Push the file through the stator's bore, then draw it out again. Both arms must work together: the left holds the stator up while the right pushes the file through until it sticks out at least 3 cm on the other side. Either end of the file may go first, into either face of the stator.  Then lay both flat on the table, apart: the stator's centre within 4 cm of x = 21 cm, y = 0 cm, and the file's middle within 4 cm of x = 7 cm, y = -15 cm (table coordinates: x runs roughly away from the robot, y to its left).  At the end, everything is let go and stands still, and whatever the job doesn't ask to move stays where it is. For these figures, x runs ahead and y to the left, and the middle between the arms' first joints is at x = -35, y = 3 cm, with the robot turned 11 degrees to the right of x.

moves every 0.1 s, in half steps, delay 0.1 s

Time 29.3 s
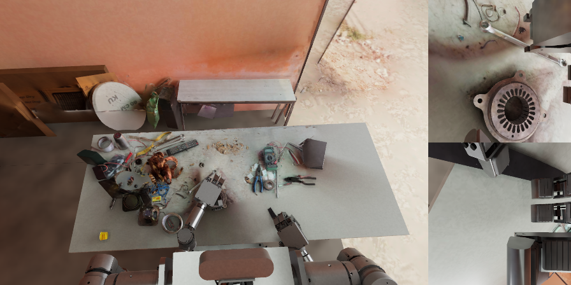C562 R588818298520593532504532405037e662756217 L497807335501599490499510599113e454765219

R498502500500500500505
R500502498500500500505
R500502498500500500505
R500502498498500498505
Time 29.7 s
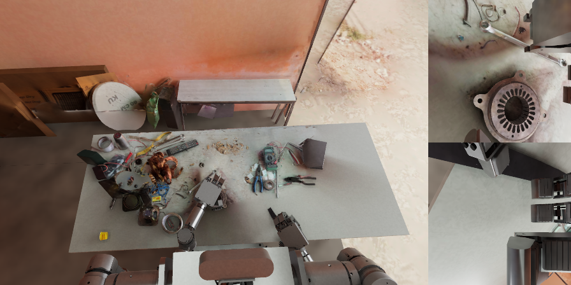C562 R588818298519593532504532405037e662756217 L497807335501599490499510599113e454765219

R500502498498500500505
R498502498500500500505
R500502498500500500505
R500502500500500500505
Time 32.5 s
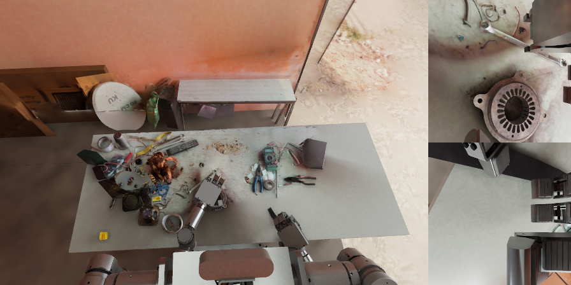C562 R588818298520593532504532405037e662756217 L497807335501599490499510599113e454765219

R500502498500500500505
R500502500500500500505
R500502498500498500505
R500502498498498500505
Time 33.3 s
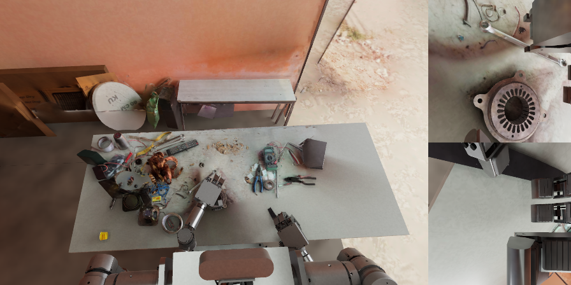C562 R588818298520593532504532405037e662756217 L497807335501599490499510599113e454765219

R500502498500500500505
R500502500500500500505
R500502500498500500505
R500502498498500500505
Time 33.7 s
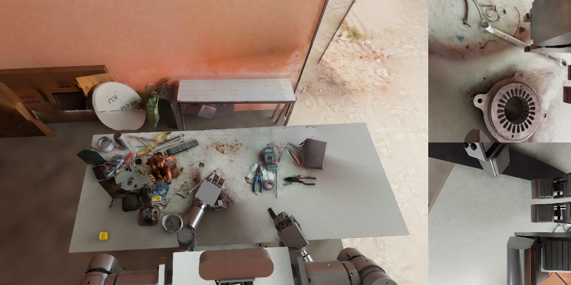C562 R588818298520593532504532405037e662756217 L497807335501599490499510599113e454765219

R500502498500500500505
R500502498500500500505
R500502498500498500505
R500502498500498500505
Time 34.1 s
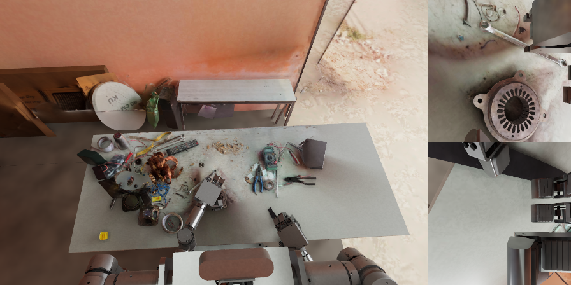C562 R588818298520593532504532405037e662756217 L497807335501599490499510599113e454765219

R500502498498500498505
R498500500498500498505
R498502498500500500505
R500502498500500500505
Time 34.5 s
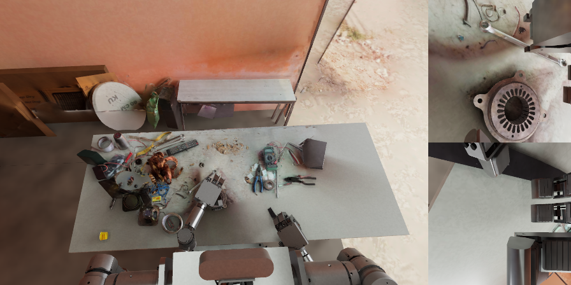C562 R588818298520593532505532405037e662756217 L497807335501599490499510599113e454765219

R500502498500500500505
R500502498500500500505
R500502500500500500505
R500502498498500500505
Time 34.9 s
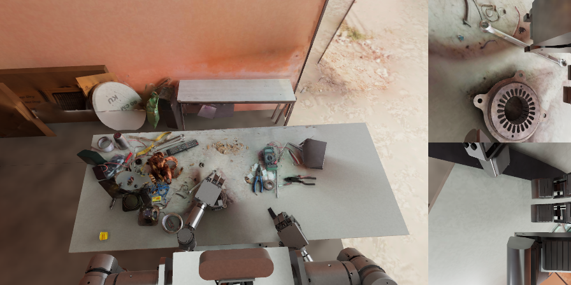C562 R588818298520592532504532405037e662756217 L497807335501599490499510599113e454766219

R503502486498500500505 L498510502
R505502476500498500505 L496522502
R505502484500498500505 L498516500
R505502482500500500505 L500516500
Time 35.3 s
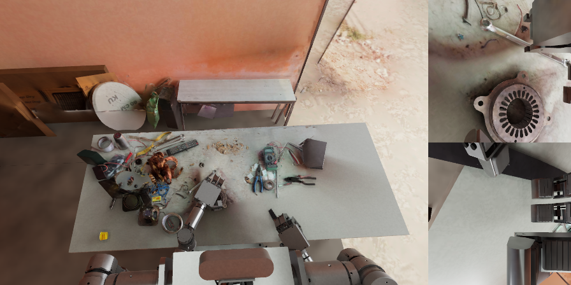C562 R589818296520592532504532405038e662755216 L497810335501599490499510599113e449768221

R508502474 L500524500
R503502482498500500505 L498516502
R500490494 L498514502
R500478498500500500505e515490509 L500518500
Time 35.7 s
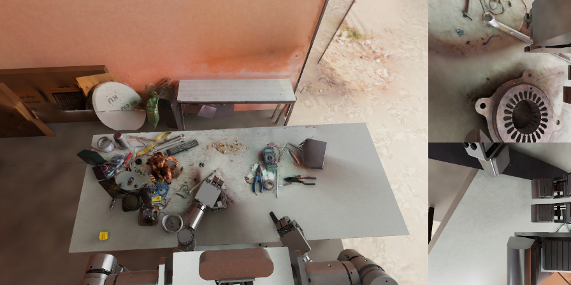C562 R590818293520592532504532405039e663754215 L497814335501599490499510599113e440773224

R500478498e515492511 L496518502
R500490494504514506488 L498520502
R503500488507528510488 L498526502
R500500492504520506505 L496516504
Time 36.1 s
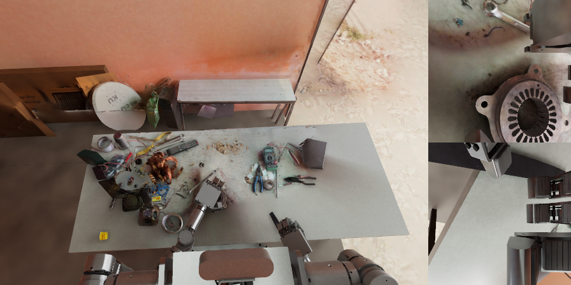C562 R590815291520593532497533406030e662754214 L497818335502599489499511599113e430777231

R500500492504520506500 L498502504
R503500486507530508500
R503500484509534511500
R503502484509534513500
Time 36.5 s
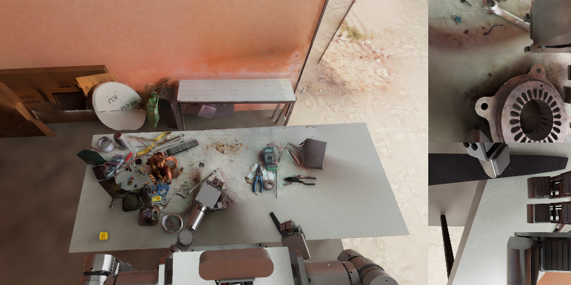C562 R591816288521592532476537410031e650758206 L497819335501599490499510599113e427777234

R503502484509536511500
R501500484509536511500
R501502484509534511500
R503502484509534511500
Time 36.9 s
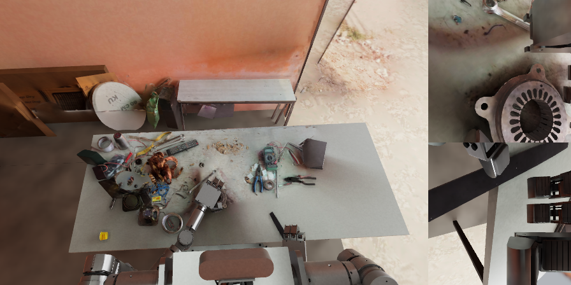C562 R591816284522592533450539423031e633762200 L497819335501599490499510599114e427777234

R501502482509534511500e415506487
R501502482509534511500e412504491
R501502482507534510500
R499502484507532510500
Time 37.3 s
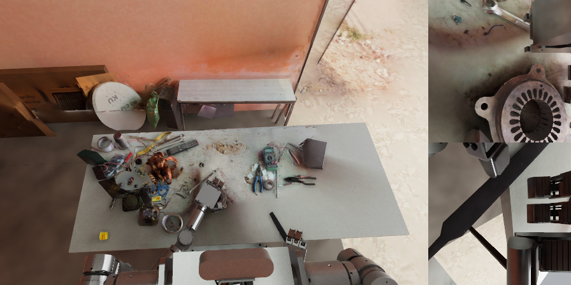C562 R592817280522591534429539441031e616764198 L497819335501599490499510599114e427777234

R499502488506520506500
R498506494509508491500
R498512496511502477500
R496508500509500481500
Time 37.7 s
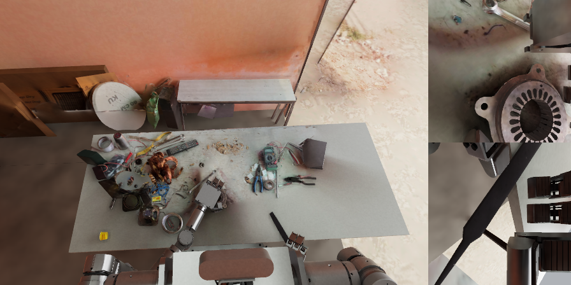C562 R591818277529589536424544453031e605766202 L497819335501599490499510599114e427777234

R498508500509500485500
R498508500509500483500
R496508500509500483500e457512541
R496506500509500487500e457508539
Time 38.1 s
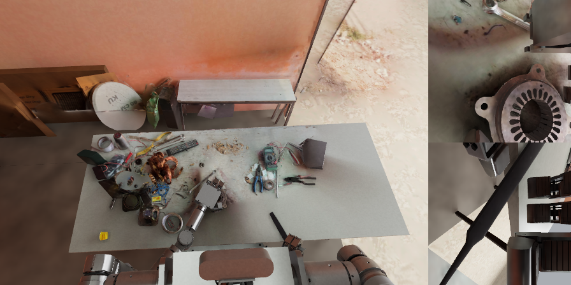C562 R591820277540581542431557456031e598770210 L497819335501599490499510599114e427777234

R498504502504500494500
R502504504
R504504504
R504504502
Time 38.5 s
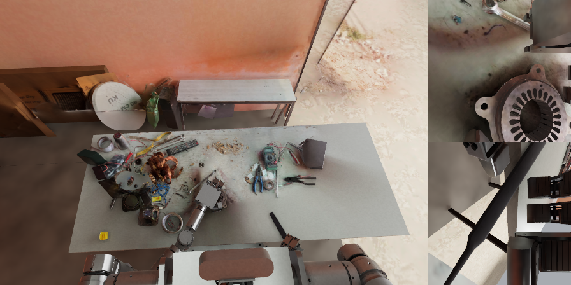C562 R591821278544578545433561458031e593771215 L497819335501599490499510599114e427777234

R504504502e488494497
R504504502e486492497
hold
R502500502
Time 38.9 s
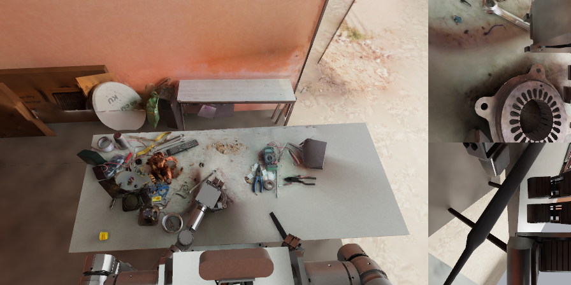C562 R592822278544578545433562458031e592771215 L497819335501599490499510599114e427777234

R502500504
R502500504
R504502502
R504502502
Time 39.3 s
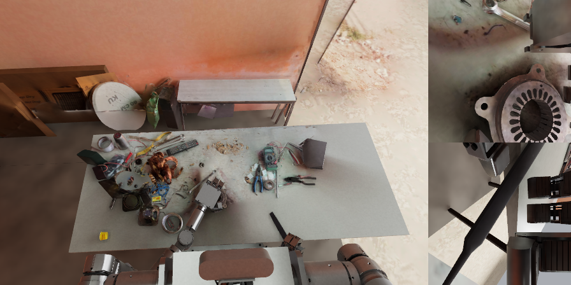C562 R592822279544578545433561458031e592771215 L497819335501599490499510599114e427777234

R504500502
R504500502e490494495
R504502504e490494495
hold
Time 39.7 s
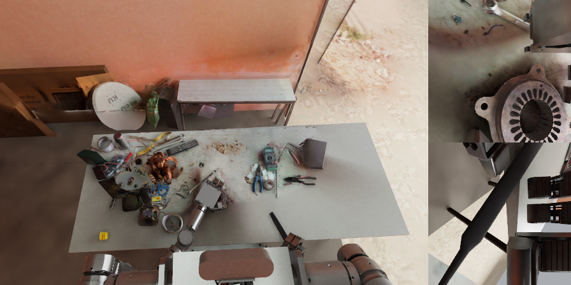C562 R593822279544578545433562458032e592770215 L497819335501599490499510599114e427777234

hold
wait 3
R502504504 L500502500
R503508508
R507506514
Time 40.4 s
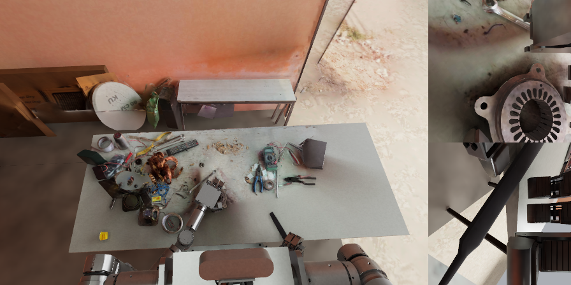C562 R593823280544578545434562458032e592770215 L497819335501599490499510599114e427777234

R513502519
R509500511
R502500502500500498468 L500500500500500500466
R500500500500500500468 L500500498500500500466
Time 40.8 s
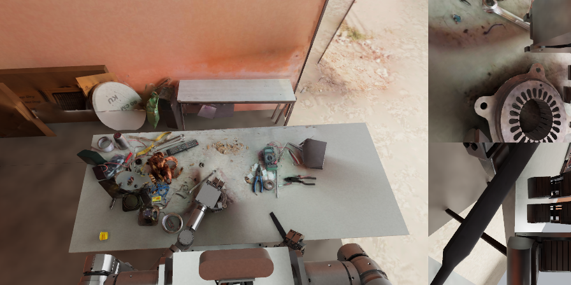C562 R595823283544578545433562458016e592771216 L497819335501599490499510599106e427777234

L500500498500500500492
L500500500500500500510
L500500500500500500505
L500500500500500500505
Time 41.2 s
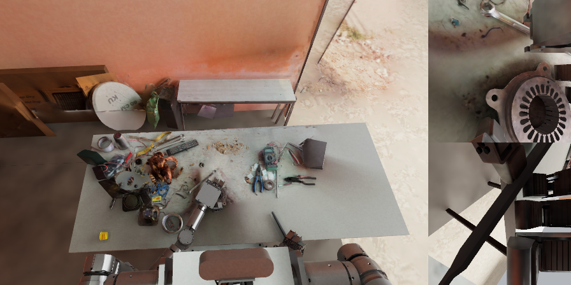C562 R595823283544578545433561458000e592771215 L497819336500600491500509600083e427777234

L500500500500500500505
R500496500 L500496500500500500505
R500490502 L500490500500500500505
R500486504 L502486500500500498505
R500486504 L502484500
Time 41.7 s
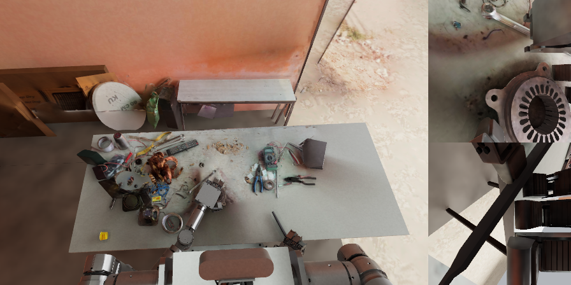C562 R595822283544578544433561458000e593770213 L496818335499600490499510600083e429777232

R500480504 L500480498e555484461
R500474504e496480468 L502474498e587470447
R500484502e493484480 L500486498
R500484504 L504484498e570468470
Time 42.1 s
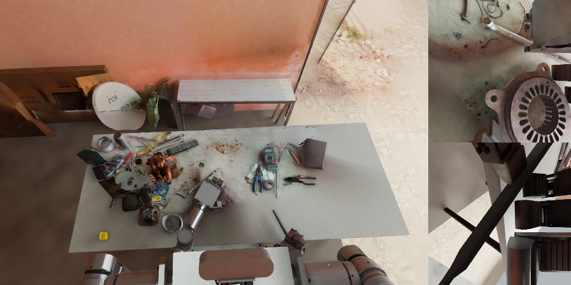C562 R595818284544578545433562458000e594767208 L496814335499600491499509600083e439773225

R498476506 L502476500e590454466
R500474504 L508470497497498492500
R500478504 L500478498
R500490502 L500490500
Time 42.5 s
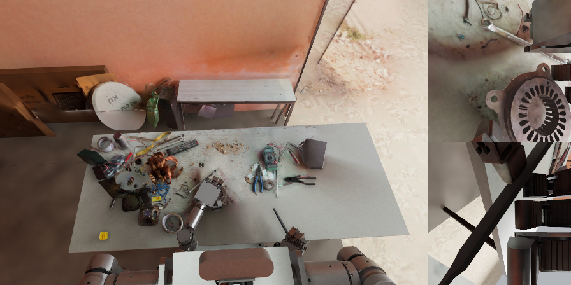C562 R595813285544578544433561458000e593764204 L496810335500599490499510599083e453766220

hold
hold
hold
R493496510498494502500 L500490502500500494500
R489490519496488504500 L500480506501498488500
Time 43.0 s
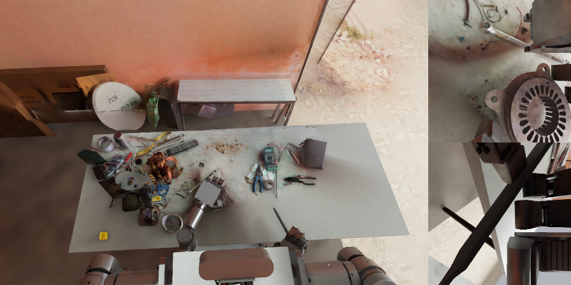C562 R595812286543578545433561457000e594763203 L496808335501599490499510599083e455765219

R487490521496486506500 L500478506501498488500
R487490519498486506500 L500478504501500486500
R489490517498488506500 L500482504501500488500
R489492519498488506500 L500484504501500490500
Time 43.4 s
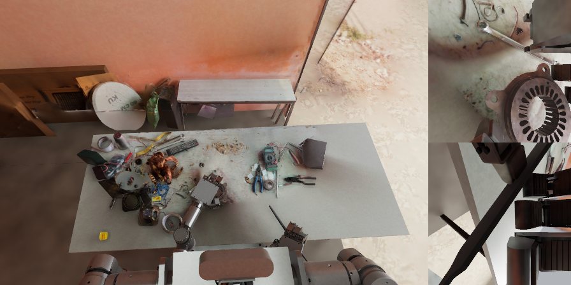C562 R592810291535581546435557449000e598761199 L496804336511599490499510600083e455764219

R489492521498488504500e533502492 L500482506501500488500
R487490521498486504500e536504494 L500482506501498488500
R487492521498486506500 L500482506501498488500
R487492521496488506500 L500482506501500486500e488510503
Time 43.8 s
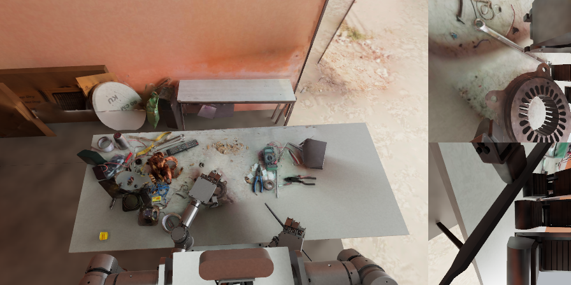C562 R589808296528583548439554442000e603761197 L496800337519598491499510600083e455765219

R491494513498492504500 L500488504500500492500e488510503
R491496513498492504500e526506504 L500490504500500494500
R489494519498490504500e534508504 L500488506501498490500
R487492521498488506500 L500486506501498488500
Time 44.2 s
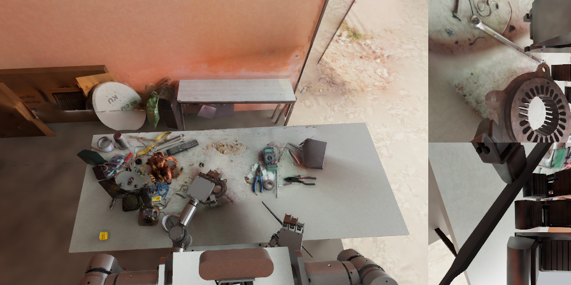C562 R587806299521585548441550437000e608761196 L496798338526596491499509600083e453766220

R487494523498488506500 L500486506501500488500
R487494523498488504500 L498486506501500490500
R489494519498490504500 L500488504501500490500
R489494519498490504500e529510510 L500488506501500490500
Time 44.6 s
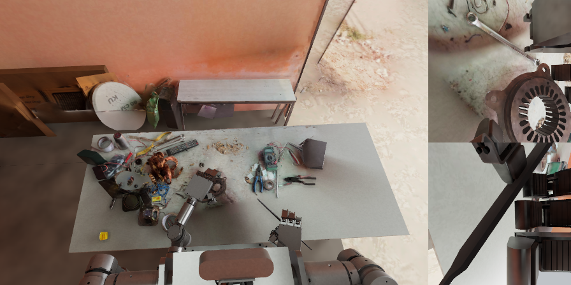C562 R584805304514587548445547431000e613762197 L496795339534594492500509600083e453767221

R487494521498488504500e533512514 L500488508501498490500
R485494521498488506500 L500488506501498490500
R485496521498490506500 L500488506501500488500
R487496523498490504500 L500490506501500490500
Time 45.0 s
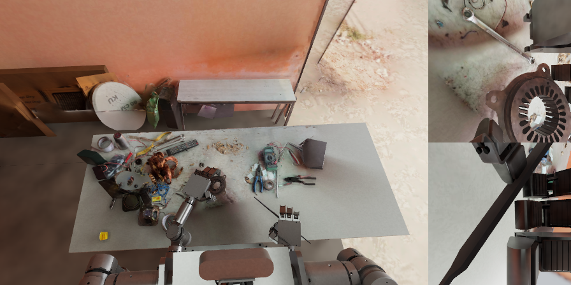C562 R582804309507588547449544426000e618764199 L496793341541591492499509600083e453767222

R487494523498490504500 L500490506501498490500
R491496513498492504500e521508513 L500492504500500492500
R491496515498492504500e523510515 L500492504500500492500
R487496521498492504500 L500492506500500492500
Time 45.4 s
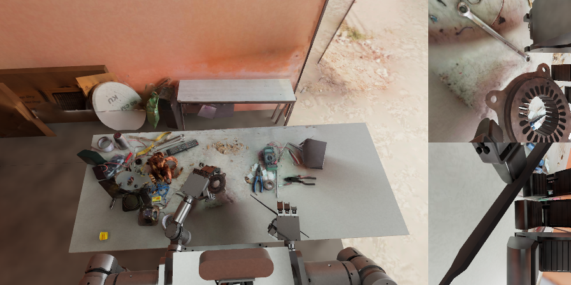C562 R579803313501589546454541422000e621765201 L495791342547588493499508600083e452767223

R485496523498490504500 L500490506501500490500
R487496523498490504500 L500490508501498490500
R487496523498490504500 L500490508501498490500
R487496523498490504500 L500490506501500490500
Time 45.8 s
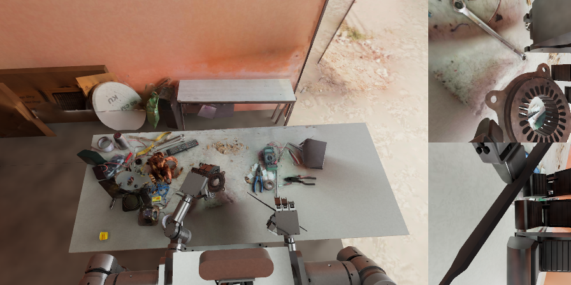C562 R576802318495590544458538418000e624767204 L495789343553585494499508600083e453767224

R489496519500492504500 L500492504501500490500
R489496519500492504500 L500494506500500492500
R487496523498490504500 L500494508499500490500
R485496523498490504500 L498492508501500490500
